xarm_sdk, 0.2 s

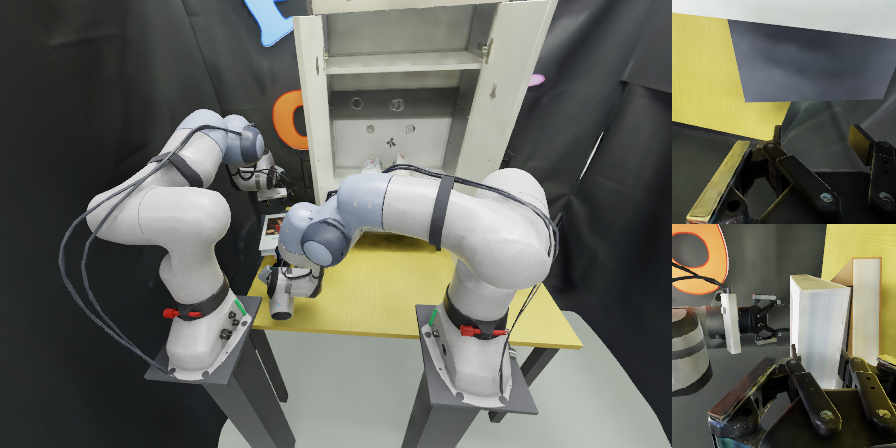R 465 287 93, 97 25 1, 2 0 -100, 38. L 779 408 121, 30 10 -95, -32 95 0, 70. Camera -382 -82 862, 80 12 -59, 11 -99 -6
right.set_servo_cartesian([465.2, 286.7, 93.5, -89.2, -0.4, -75.5])
right.set_gripper_position(363)
left.set_servo_cartesian([778.8, 407.7, 121.3, 180.0, 18.6, -161.2])
left.set_gripper_position(679)

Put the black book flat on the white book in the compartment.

right.set_servo_cartesian([464.8, 289.3, 99.0, -88.7, -0.1, -75.1])
right.set_gripper_position(0)
left.set_servo_cartesian([778.8, 407.7, 123.7, 180.1, 18.5, -161.2])
left.set_gripper_position(673)
